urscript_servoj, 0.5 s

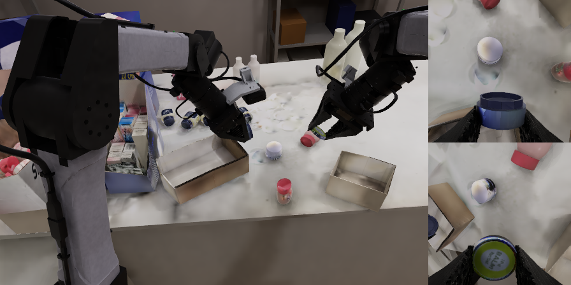R joints 5 115 93 -61 -32 18, 399 -100 119, 6 53 -85, -17 -83 -53, 38. L joints -12 112 85 -48 29 47, 394 64 103, 11 -53 -84, -90 -41 14, 35. Camera -89 0 549, 70 19 -69, 17 -98 -9
servoj([0.0958, 2.0096, 1.6306, -1.0627, -0.5498, 0.3108]) # right
rq_move(153) # right
servoj([-0.2081, 1.9571, 1.4834, -0.8360, 0.5102, 0.8234]) # left
rq_move(159) # left

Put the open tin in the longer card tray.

servoj([0.1222, 1.9016, 1.5316, -1.1424, -0.1973, 0.4200]) # right
rq_move(184) # right
servoj([-0.2724, 2.0029, 1.6667, -1.1229, 0.1768, 0.6846]) # left
rq_move(190) # left
